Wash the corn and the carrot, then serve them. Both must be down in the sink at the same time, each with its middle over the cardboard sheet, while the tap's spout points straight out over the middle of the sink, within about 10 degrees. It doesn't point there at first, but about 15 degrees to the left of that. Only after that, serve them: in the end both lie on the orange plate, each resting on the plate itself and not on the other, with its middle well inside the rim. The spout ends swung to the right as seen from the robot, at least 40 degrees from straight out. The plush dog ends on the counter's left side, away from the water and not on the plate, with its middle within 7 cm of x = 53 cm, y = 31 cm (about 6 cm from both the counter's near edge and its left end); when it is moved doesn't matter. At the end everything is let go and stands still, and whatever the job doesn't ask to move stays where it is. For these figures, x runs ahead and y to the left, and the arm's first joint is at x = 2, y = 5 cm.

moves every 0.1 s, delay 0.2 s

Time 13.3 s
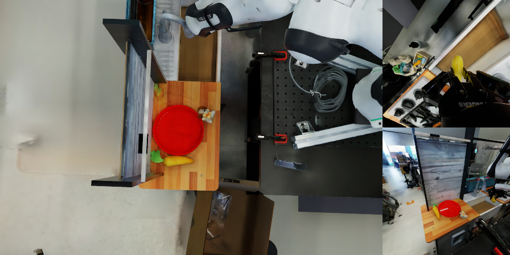C586 R510817382500600502429501430029e561666324

R487539501
R488534501
R489530500
R490527499
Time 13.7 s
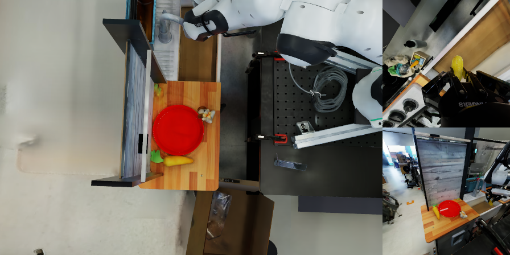C586 R508828382501600502429502430029e560676326

R491522499
R491519498
R491516498
R492515498
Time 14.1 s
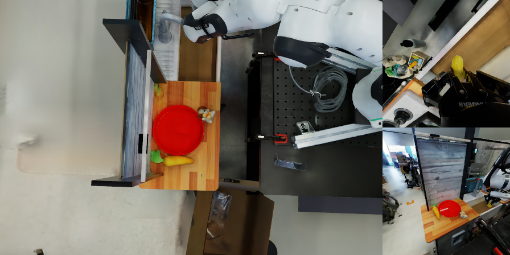C586 R507834383501600502429502430029e560683327

R492515498
R500500500500500500490
R500500500
hold
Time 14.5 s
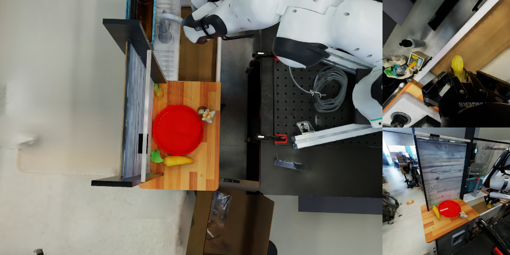C586 R507836383501600502429502430029e560685327

hold
hold
R499500498
R499500498
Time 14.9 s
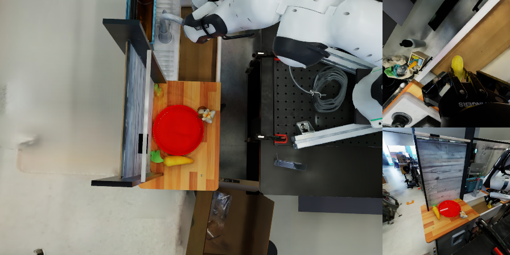C586 R508836383501600502429502430029e560685327

R498502497502498501490
R498505495504496502490
R499508494505495503490
R501510492506493502490
R502511493506493502490
R502510494506493502490
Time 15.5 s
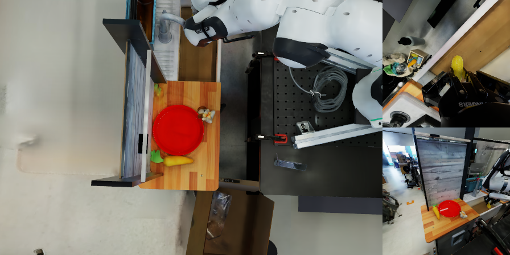C586 R506837383498600505430502429029e560685327

R502509496505494502490
R502506497504495501490
R502504499502496500490
R502503500501497500516
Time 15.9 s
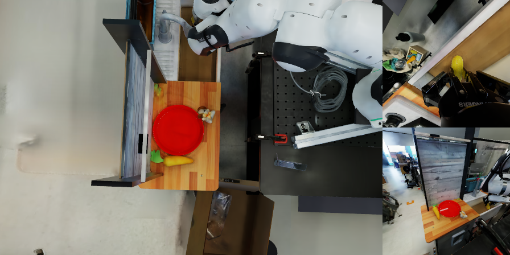C586 R506839381495599510433504426029e560686325

R502502500501498500516
R502502500501498500516
R502502499500498499509
R501502499
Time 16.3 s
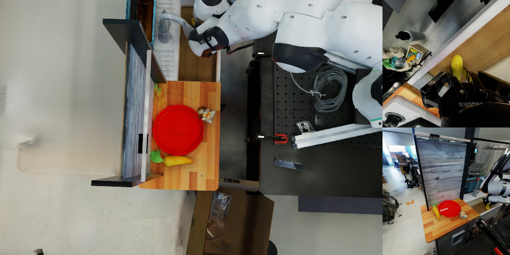C586 R507839381494599512434505425040e560687325

hold
hold
hold
hold
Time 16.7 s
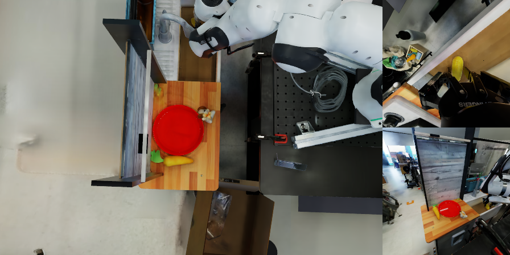C586 R507840381494599512435505424045e560687325

hold
hold
hold
hold
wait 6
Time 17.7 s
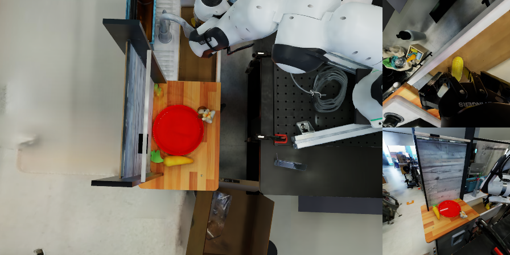C586 R507840381495599512435506424045e560687325

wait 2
R500487500
R500474500
R502451499
R505431497
R516417493
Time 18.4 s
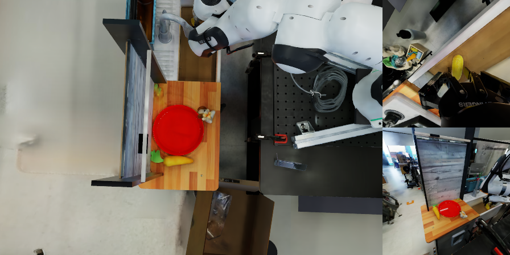C586 R506838382494599512435506424045e560685324

R519433489
R529432485
R538434476
R544431469498498498500
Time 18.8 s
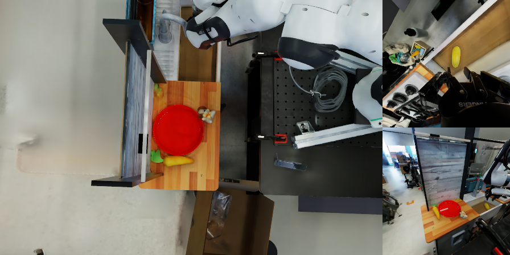C586 R505820384493599514434506425045e560670323

R537445470
R529457461499495499500
R522470454499493500500
R518477448500491500500
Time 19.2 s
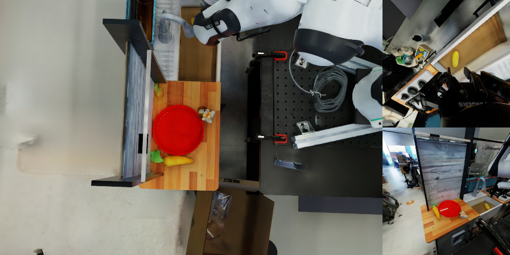C586 R512806379495599511434505425045e563655320

R513483459501492501500
R510484458501492501500
R508485457501491501500
R506486453500491501500
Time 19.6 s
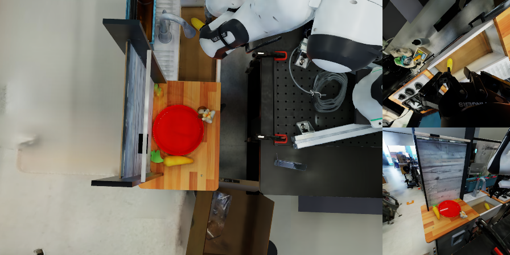C586 R515802367495599510439505421045e566647315

R505486462501492502500
R504486461501492502500
R504487459501492502500
R503487454500491501500
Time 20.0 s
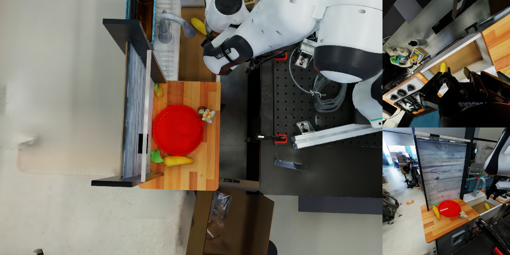C586 R515801355495599509445505417045e566644310

R503488462501493501500
R501488461501493502500
R500489459501493502500
R499490455500493502500
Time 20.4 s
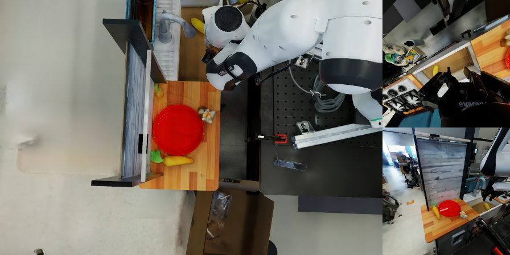C586 R515801343495600508451504413045e566642305

R500489464501494502500
R499490462501494502500
R499491460501494502500
R498491455500493502500
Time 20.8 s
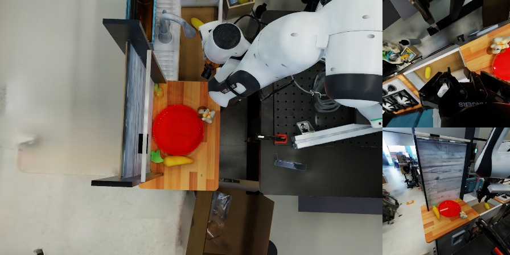C586 R513801331494600507457504410045e567642299

R499491464501495502500
R498491463501494502500
R497492462501494502500
R496493457500493502500
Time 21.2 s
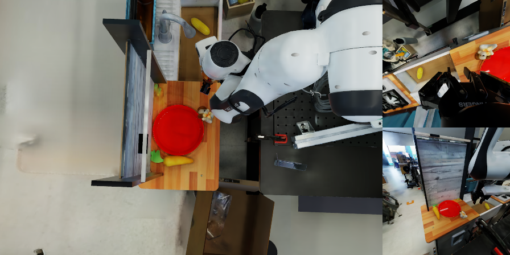C586 R512802319494600506463503407045e567642293

R498493466500494502500
R497494464500494502500
R495495462500494502500
R493495457500493502500
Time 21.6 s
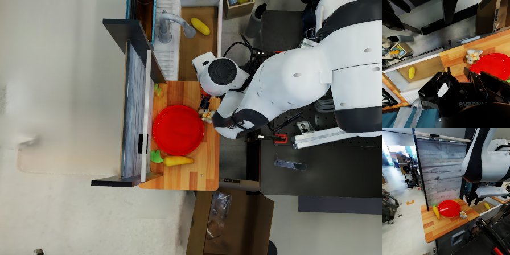C586 R510802307494600505469503405045e567642287

R494496464500495502500
R493497462500494502500
R492499461500494502500
R491500457500493501500
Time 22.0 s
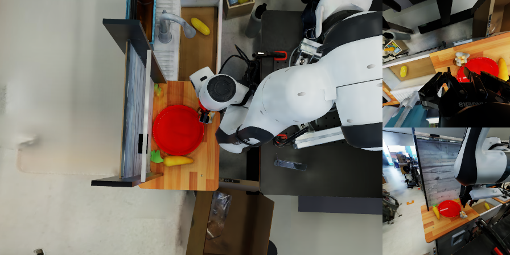C586 R509802296493600504475502403045e569642282

R492501465500495501500
R492502463500495500500
R492502462500494500500
R491503459500493500500
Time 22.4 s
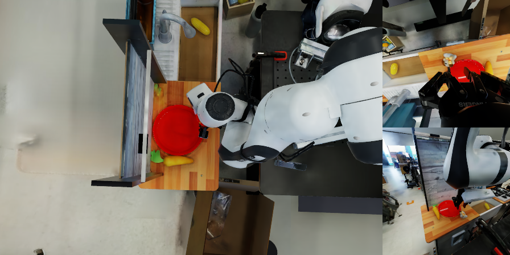C586 R507802284492600503481502402045e570642276

R492502468500494500500
R492502466500494500500
R492503464500494500500
R490503459500494500500
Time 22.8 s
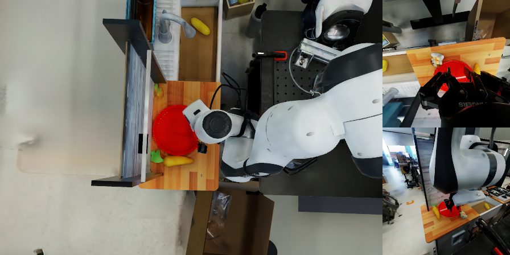C586 R505802272492600502488501401045e571644270

R492502467500495500500
R492502468500495501500
R493502473501495501500
R493502475501496500500
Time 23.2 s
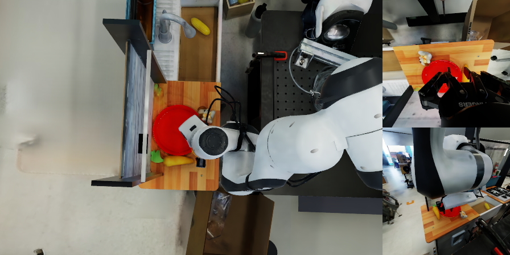C586 R503803261492600501494500400045e572646265

R494502477500496500500
R495501480500497500500
R496501488
R497500490
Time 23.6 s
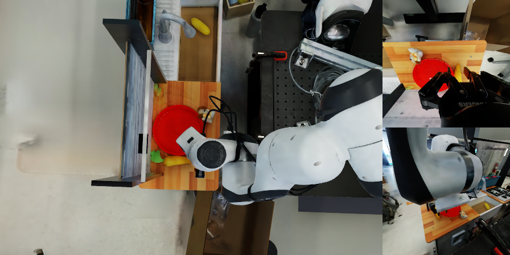C586 R502804253491600500498500400045e573648262

R497500491501499500500
R497500490501498500500
R498500489
R498500489
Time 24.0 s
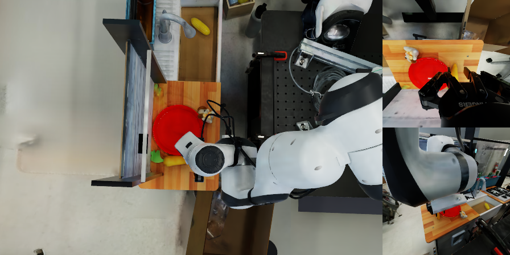C586 R501804250492600500500500400045e573649261

R498500490500499500500
R498500494
R498499497
R499499498
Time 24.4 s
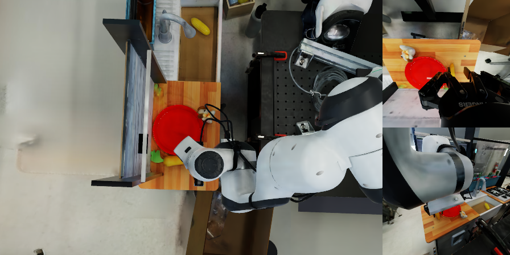C586 R501804247492600500501500400045e573650259

hold
hold
hold
hold
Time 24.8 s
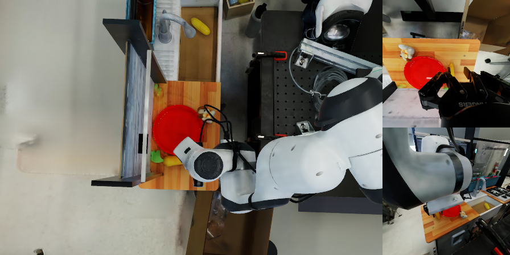C586 R500804246492600500502500400045e573650259

hold
hold
hold
hold
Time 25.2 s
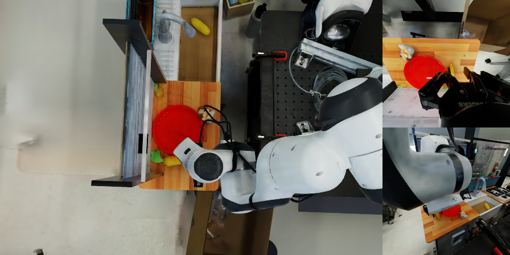C586 R500804246492600500502500400045e573650259

R500507500
R499515500
R498523500
R497530499
R496533498
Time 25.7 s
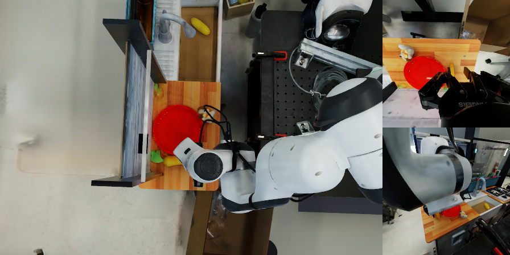C586 R501806246492600500502500400045e573651259

R494534498
R493531497
R492529497499499503500
R492521497499499503500
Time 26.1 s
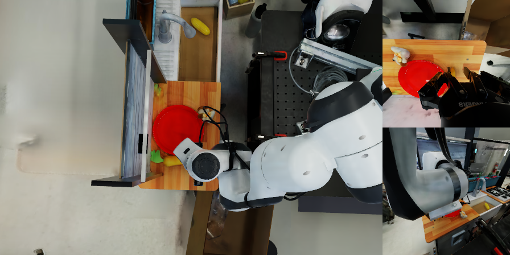C586 R501814247494600501502501400045e570658259

R493513498499499503500
R493507498499500503500
R494503498499500503500
R491502494499503503500
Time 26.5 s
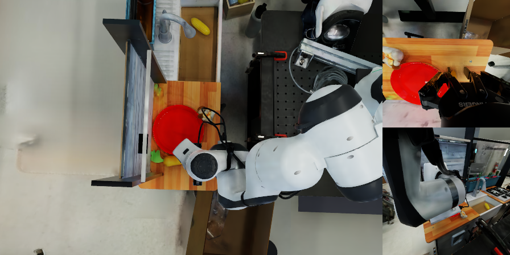C586 R501819247494600501502501400045e568663259

R488502490500507503500
R486502488500510502500
R486503486500512502500
R488503488501515501500
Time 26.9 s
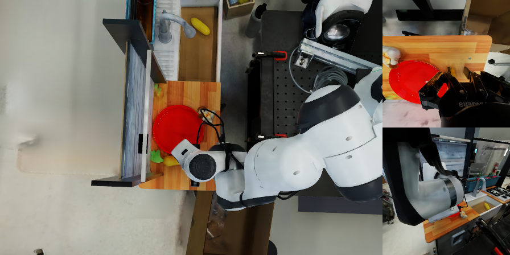C586 R498819245493600500498500400045e568664258

R488503489501517500500
R488503493501514500500
R488502495501511500500
R490503498501507500500
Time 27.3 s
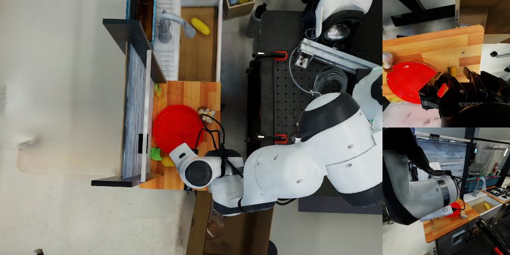C586 R494819242492600501484500401045e569666256

R491502501500504500500
R491502502
R492502503
R492502503
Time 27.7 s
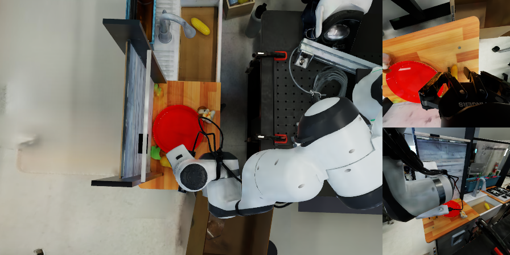C586 R491819241491600502478500402045e570668254

R495502502
R497502501
R499502500
R501502499
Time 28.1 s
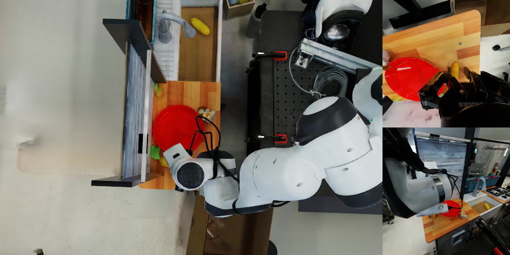C586 R489819242491600502477500403045e569669255

R501502499500501499460
R501502500500501499460
R501502500500501499460
R500501500500500500469
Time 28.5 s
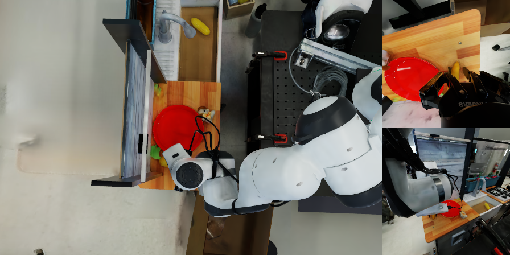C586 R488819242491600502477500403037e569669255

R501501499501500500477
R501501499501499500480
R501501499500499500480
R501501500500499500480
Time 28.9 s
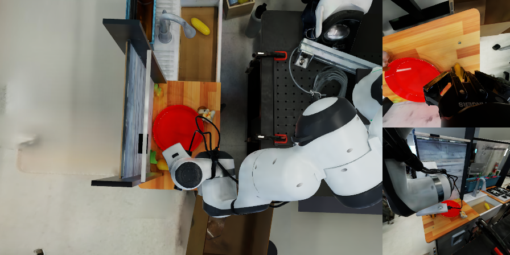C586 R488819242492600502476500403021e569670255

hold
hold
hold
hold
hold
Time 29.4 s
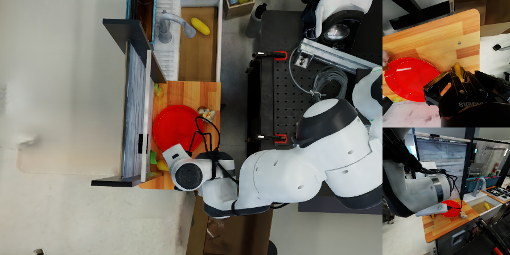C586 R488819242492600502476500403021e570670254

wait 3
R512500499
R522499497
R534497495
R546495493
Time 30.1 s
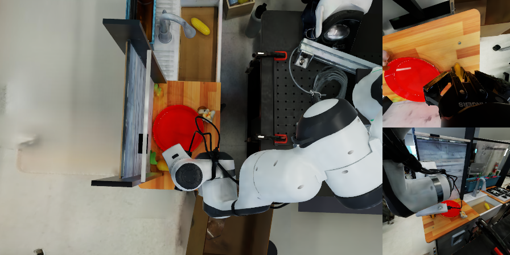C586 R488819242491600502477500403021e570670254

R548478496500503499490
R545460500500505498490
R534447513500511499490
R522437525500516500490
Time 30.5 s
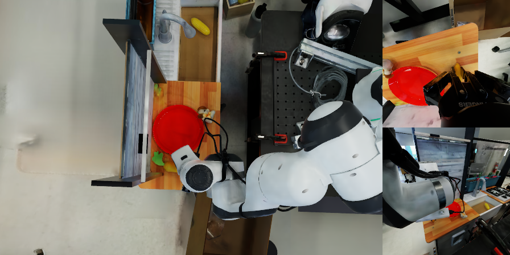C586 R496819240491600502476500403021e572666253

R514445539500521501490
R512459547500525500490
R513473537500520500490
R512483537499521499490
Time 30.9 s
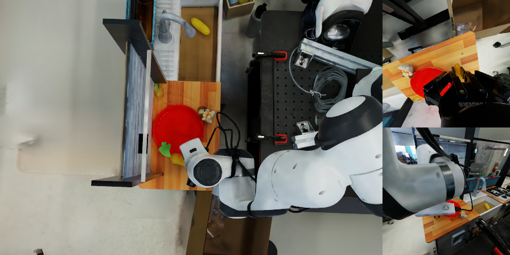C586 R500808247492600504463500407021e575655253

R510487537499522500490
R507488531499519500490
R504487534499520501490
R503487537499522501490
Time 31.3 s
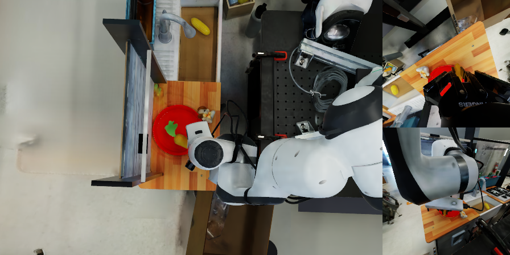C586 R502806260494600506445501416021e575651256

R502486530499519501490
R502486533499520501490
R503487536499522501490
R503487529499519501490
